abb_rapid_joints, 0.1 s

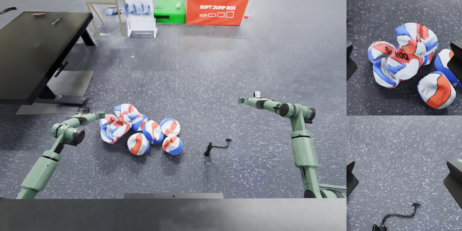R joints 109 -88 -67 -81 13 53 -7, 737 -426 608, 75 1 -66, -2 -100 -3, 75. L joints 78 99 -95 -82 11 44 -16, 682 453 554, 75 0 -66, 0 -100 -1, 75. Torso joints 459. Base. Camera 107 2 1326, 59 0 -81, 0 -100 0
T_ROB_R: MoveAbsJ [108.7,-87.6,-67.3,-81.4,13.0,53.1,-7.2], vmax, fine, tool0;
T_ROB_R: g_MoveTo 75.4;
T_ROB_L: MoveAbsJ [78.0,98.9,-94.7,-82.2,11.4,44.3,-16.0], vmax, fine, tool0;
T_ROB_L: g_MoveTo 75.4;
Set_torso [459.0];
Set_base [0.0,0.0,0.0];

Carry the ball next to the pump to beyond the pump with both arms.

Set_base [7.6,-6.2,0.3];
